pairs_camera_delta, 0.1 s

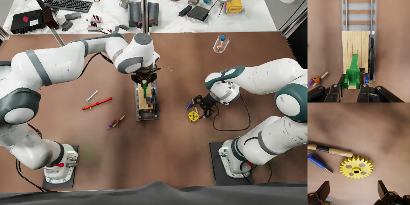R 275 68 1139, -50 61 62, 52 78 -35, 87. L -53 -105 989, -3 41 91, 100 -7 6, 28. Camera 1117, 2 -41 -91

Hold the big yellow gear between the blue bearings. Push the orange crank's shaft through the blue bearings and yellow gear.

R: grip=+1 | L: position x=+9 y=+9 z=+4 rotation rx=-0.3 ry=+0.9 rz=+0.5 grip=-28
